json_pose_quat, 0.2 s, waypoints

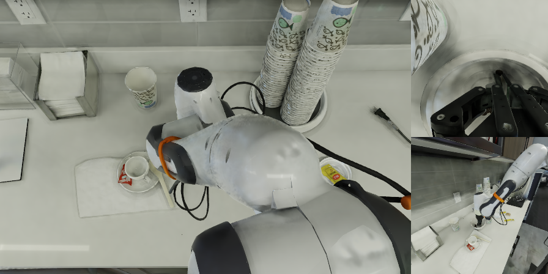R 594 243 15, 1 0 -100, -58 81 -1, 8. Camera 204 157 893, 44 7 -89, 14 -99 -1
{"arm": {"position": [0.594, 0.243, 0.015], "rotation": [0.004, -0.305, 0.952, -0.003], "gripper": 0.008}}

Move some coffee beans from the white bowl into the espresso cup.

{"arm": {"position": [0.584, 0.249, 0.060], "rotation": [0.000, -0.304, 0.953, -0.004], "gripper": 0.000}}
